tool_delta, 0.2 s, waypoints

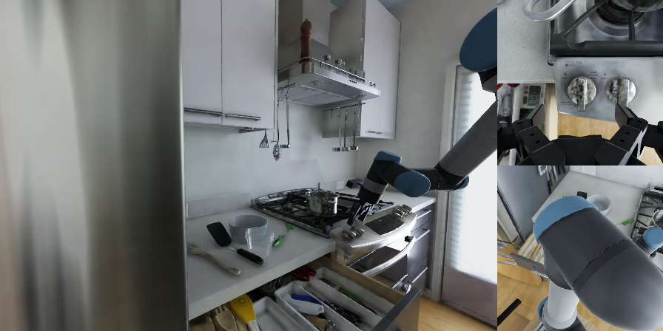R 443 288 804, -21 93 30, 82 0 57, 85. Camera 379, 0 7 100, 100 0 0

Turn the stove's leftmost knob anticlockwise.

R500500501500500500496
